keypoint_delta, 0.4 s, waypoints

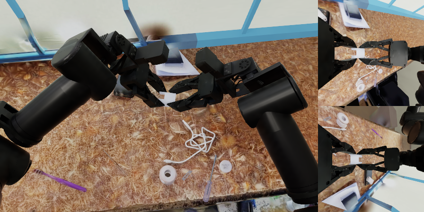R 43 618 347, -74 67 11, 15 0 99, 43. L 5 622 352, 52 85 -8, -15 0 -99, 43. Camera 740, 0 89 46, 100 0 0

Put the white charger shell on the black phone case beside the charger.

R500500500496500472504500528 L500500500507500543494499458
